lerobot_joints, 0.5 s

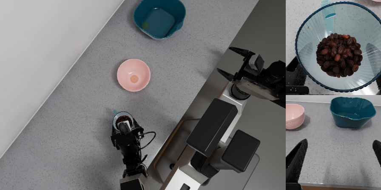R joints 0 1 -1 0 1 -2, 132 -333 196, 99 6 -15, 7 -100 1, 100. L joints -40 106 -28 -47 4 1, 318 95 89, 66 -46 -60, -59 -80 -4, 80. Camera 212 108 1071, 11 -16 -98, -81 -58 0
{"right_j1.pos": -0.1, "right_j2.pos": 1.0, "right_j3.pos": -0.8, "right_j4.pos": -0.3, "right_j5.pos": 1.3, "right_j6.pos": -1.8, "right_grip.pos": 100, "left_j1.pos": -40.5, "left_j2.pos": 106.1, "left_j3.pos": -28.1, "left_j4.pos": -46.5, "left_j5.pos": 3.8, "left_j6.pos": 0.7, "left_grip.pos": 80}

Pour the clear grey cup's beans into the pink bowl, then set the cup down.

{"right_j1.pos": -0.1, "right_j2.pos": 1.0, "right_j3.pos": -0.8, "right_j4.pos": -0.3, "right_j5.pos": 1.3, "right_j6.pos": -1.8, "right_grip.pos": 100, "left_j1.pos": -42.0, "left_j2.pos": 109.2, "left_j3.pos": -49.1, "left_j4.pos": -33.5, "left_j5.pos": 6.9, "left_j6.pos": 8.6, "left_grip.pos": 39}
